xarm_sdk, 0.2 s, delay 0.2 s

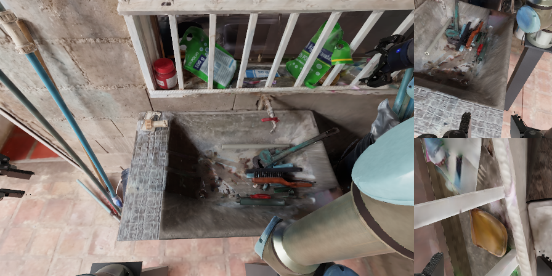R 629 -559 330, 61 3 -79, -78 22 -59, 88. L 230 401 362, 4 -71 -71, -97 -20 15, 41. Camera 83 14 773, 52 -3 -85, -3 -100 1
right.set_servo_cartesian([628.8, -559.1, 330.4, -143.5, 8.8, -99.2])
right.set_gripper_position(850)
left.set_servo_cartesian([229.5, 401.4, 361.9, 168.2, -43.9, -70.2])
left.set_gripper_position(393)

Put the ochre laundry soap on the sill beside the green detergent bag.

right.set_servo_cartesian([557.2, -562.4, 370.6, -142.5, 7.2, -99.7])
left.set_servo_cartesian([229.4, 401.5, 361.8, 168.3, -43.8, -70.3])
left.set_gripper_position(390)
